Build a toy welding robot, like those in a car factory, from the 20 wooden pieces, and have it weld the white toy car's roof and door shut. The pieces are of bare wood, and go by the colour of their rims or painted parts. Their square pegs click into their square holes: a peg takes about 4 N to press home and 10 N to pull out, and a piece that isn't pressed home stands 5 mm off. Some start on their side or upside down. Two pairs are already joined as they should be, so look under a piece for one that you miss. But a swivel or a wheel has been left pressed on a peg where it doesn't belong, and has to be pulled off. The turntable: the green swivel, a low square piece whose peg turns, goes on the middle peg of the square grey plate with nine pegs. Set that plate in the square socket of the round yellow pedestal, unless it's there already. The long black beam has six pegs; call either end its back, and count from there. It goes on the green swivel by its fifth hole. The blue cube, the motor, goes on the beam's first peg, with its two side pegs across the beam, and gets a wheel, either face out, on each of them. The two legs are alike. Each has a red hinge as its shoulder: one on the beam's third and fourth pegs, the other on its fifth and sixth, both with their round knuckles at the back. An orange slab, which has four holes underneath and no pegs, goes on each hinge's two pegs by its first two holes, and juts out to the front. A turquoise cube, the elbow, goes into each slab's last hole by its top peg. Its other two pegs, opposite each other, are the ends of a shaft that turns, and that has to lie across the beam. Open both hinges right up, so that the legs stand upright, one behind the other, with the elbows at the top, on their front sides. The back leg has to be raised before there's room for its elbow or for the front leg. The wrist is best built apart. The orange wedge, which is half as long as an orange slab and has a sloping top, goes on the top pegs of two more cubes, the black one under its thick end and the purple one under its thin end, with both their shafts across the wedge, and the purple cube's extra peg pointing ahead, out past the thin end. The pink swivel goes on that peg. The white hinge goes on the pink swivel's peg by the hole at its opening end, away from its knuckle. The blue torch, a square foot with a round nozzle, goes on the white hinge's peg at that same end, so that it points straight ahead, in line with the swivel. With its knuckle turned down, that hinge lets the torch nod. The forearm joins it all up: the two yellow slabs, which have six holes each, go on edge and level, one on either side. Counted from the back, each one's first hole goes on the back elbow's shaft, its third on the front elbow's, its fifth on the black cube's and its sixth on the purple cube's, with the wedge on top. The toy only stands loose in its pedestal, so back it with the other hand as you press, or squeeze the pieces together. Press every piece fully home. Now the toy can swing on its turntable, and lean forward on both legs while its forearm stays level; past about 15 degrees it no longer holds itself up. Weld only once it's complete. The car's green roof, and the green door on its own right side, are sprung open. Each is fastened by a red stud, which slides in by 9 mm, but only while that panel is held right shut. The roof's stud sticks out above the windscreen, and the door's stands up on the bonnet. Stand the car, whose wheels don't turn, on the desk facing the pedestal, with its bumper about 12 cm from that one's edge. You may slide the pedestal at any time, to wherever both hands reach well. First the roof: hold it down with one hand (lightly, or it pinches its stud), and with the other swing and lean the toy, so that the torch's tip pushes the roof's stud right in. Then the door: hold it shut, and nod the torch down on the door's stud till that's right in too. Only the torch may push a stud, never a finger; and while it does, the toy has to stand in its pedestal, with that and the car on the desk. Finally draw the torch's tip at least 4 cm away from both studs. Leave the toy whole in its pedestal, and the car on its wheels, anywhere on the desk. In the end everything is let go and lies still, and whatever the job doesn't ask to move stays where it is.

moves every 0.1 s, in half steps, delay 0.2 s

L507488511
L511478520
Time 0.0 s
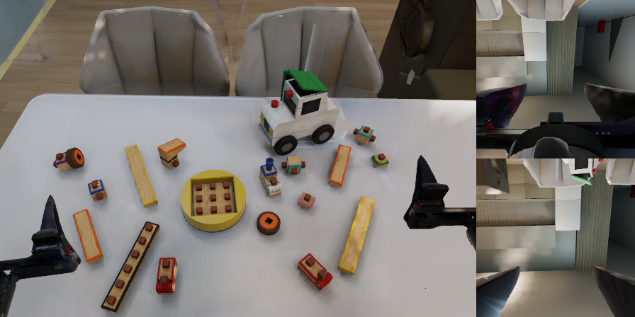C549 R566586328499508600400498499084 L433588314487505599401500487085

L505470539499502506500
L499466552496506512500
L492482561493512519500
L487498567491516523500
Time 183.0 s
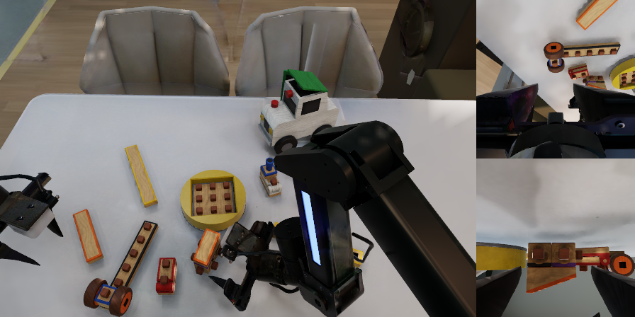C549 R489668333421550535460499409080 L421635320546587480538501593050

R479512509500498500500
R483512506
R487512504
R485514504
R483514504
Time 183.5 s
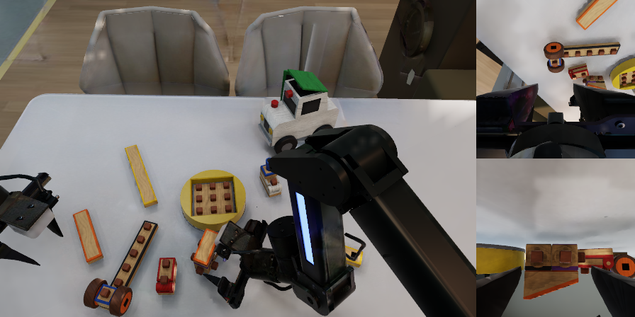C549 R486669334420549534460500408080 L421635320546587480538501593050

R487512504
R489510505
R489510505
R490510503
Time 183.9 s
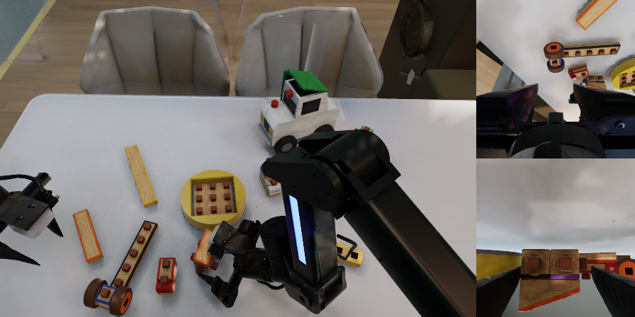C549 R483671335420550534461500408080 L421635320546587480538501593050

R492510503
R496506501500500500460
R500504500500500500460
R502502500500500500460
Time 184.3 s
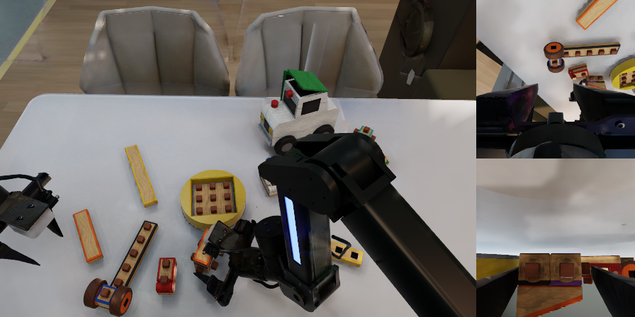C549 R481672336420550534460500408080 L421635320546587480538501593050

R500502500498500500460
R500502500498500500460
hold
hold
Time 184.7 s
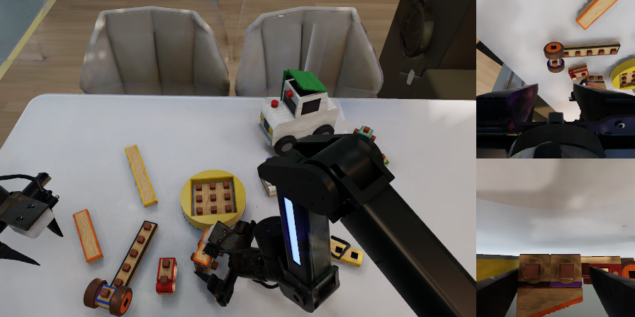C549 R481672336420549534460500408074 L421635320546587480538501593050

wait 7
R502504498
hold
hold
R502486500
R502468500
R506460503496504497490
R502454512496508499490
R506458515486516496490
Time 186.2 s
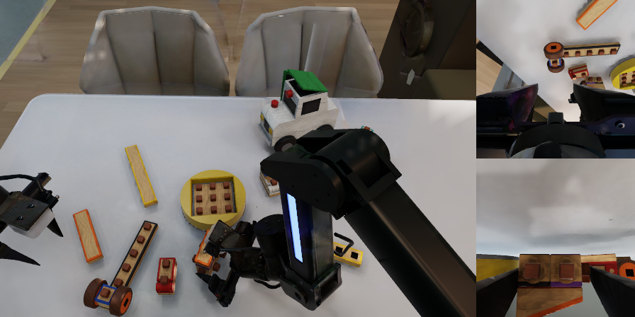C549 R482671335421553532460496408074 L421635320546587480538501593050

R512464514479522493490
R516468514475524491490
R520472515475524491490
R520474515475524491490
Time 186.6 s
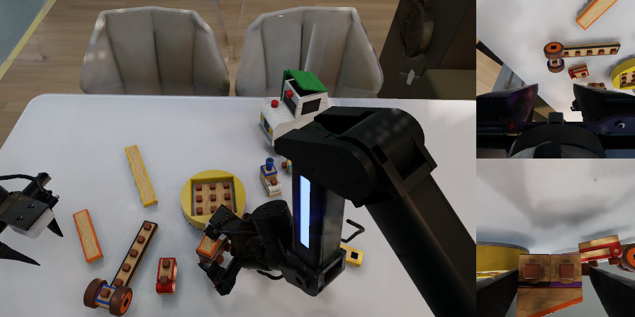C549 R484666336427560533452489413074 L421635320546587480538501593050

R522478515473524490490
R524478517473524490490
R526476520473524490490
R524478519475524489490
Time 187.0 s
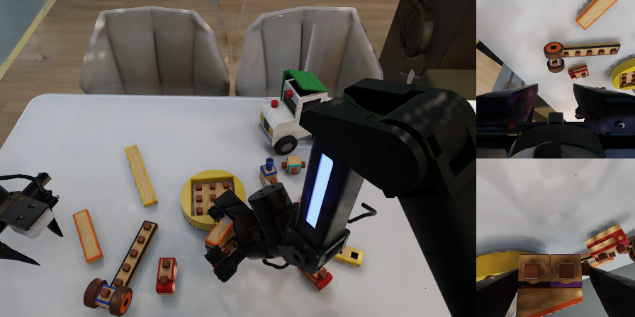C549 R490663337439573529436476427074 L421635320546587480538501593050

R522480517475524489490
R524480517475524489490
R526480520473524490490
R526480520473524490490
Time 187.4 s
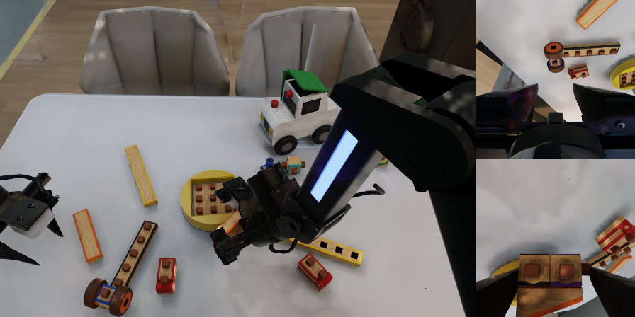C549 R495660339450584522423469444074 L421635320546587480538501593050

R524482517475524491490
R522484515475522491490
R524484517475522489490
R526484518473524488490
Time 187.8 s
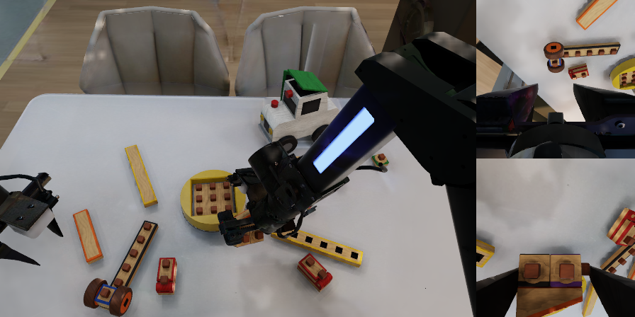C549 R501659341460591512413467464074 L421635320546587480538501593050

R526488514471524488490
R529492512471522488490
R529494512471522488490
R527494512471522488490
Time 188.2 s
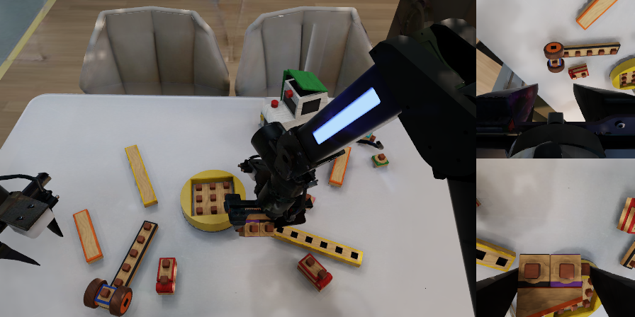C549 R506657343468595501407469482074 L421635320546587480538501593050

R527494510471522490490
R527494510471522490490
R527496510471524488490
R527498510471524488490
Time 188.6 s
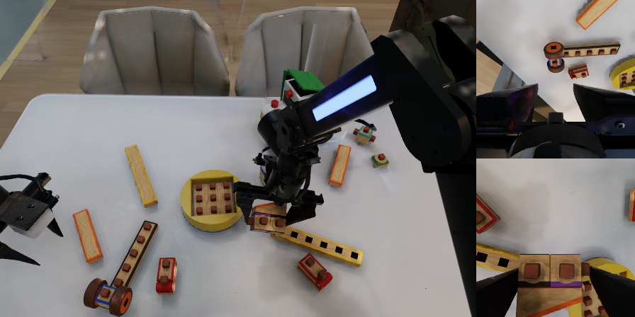C549 R512656345476596484403476505074 L421635320546587480538501593050

R527500508469522488490
R529504508469522488490
R527504506469522488490
R524508505471522490490
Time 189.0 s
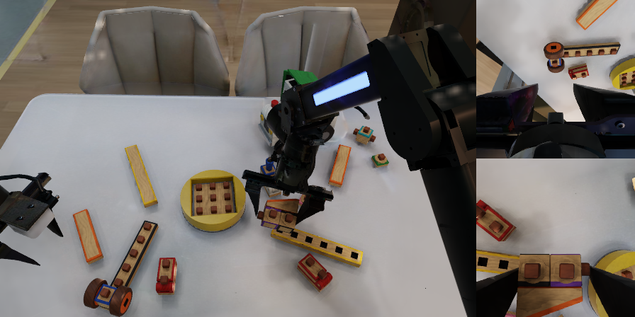C549 R518656347480593469404487524074 L421635320546587480538501593050

R518510502475520491490
R510516501485510494490
R504518501494504497490
R502518502
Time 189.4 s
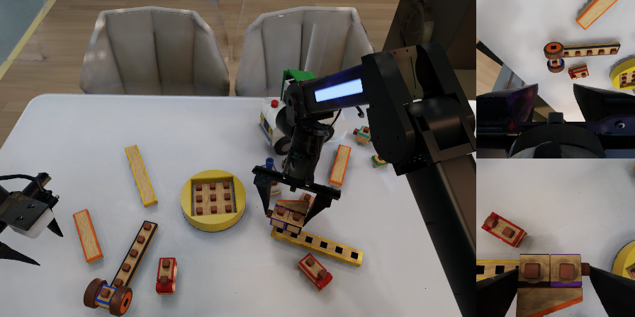C549 R522659348481588456407499538074 L421635320546587480538501593050

R501516506
R499516506
R499516506
R497516508
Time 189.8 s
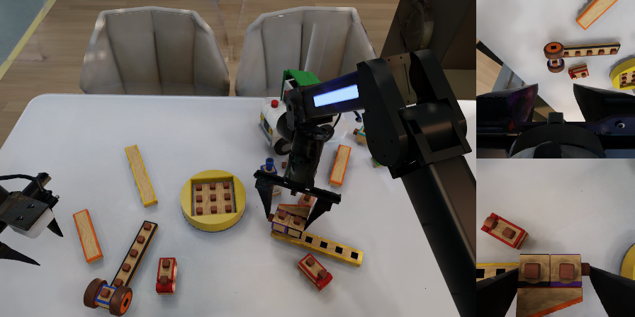C549 R523662347482587454408501539074 L421635320546587480538501593050

R497514508
R497508508
R497504508
R497502508
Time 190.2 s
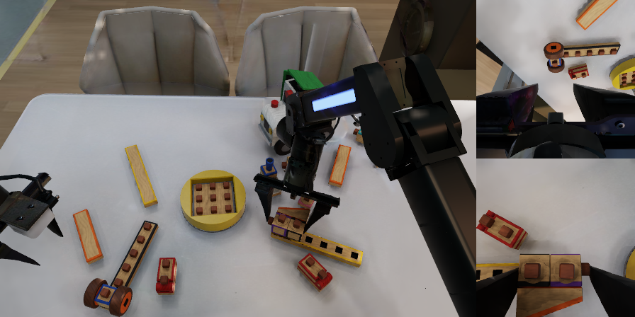C549 R523664347482587454408502539074 L421635320546587480538501593050

R499502506
R499502506
R499502506
R499500504
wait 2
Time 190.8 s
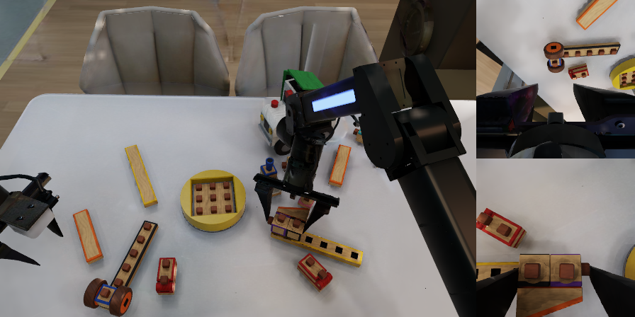C549 R523665348481587454408501539074 L421635320546587480538501593050

R501500504498500502490
R505500507
R506498501
R503498496
hold
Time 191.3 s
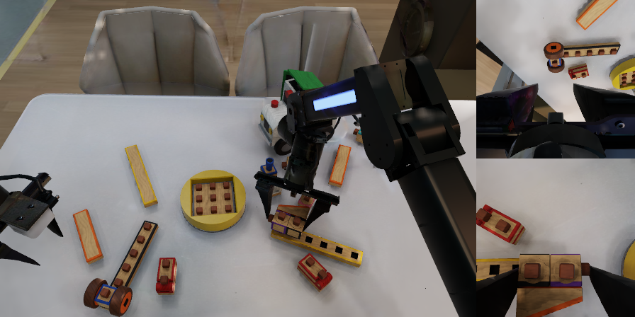C549 R523665349481587455408500540074 L421635320546587480538501593050

hold
R498500498498500502490
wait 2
R500502500
R501508504
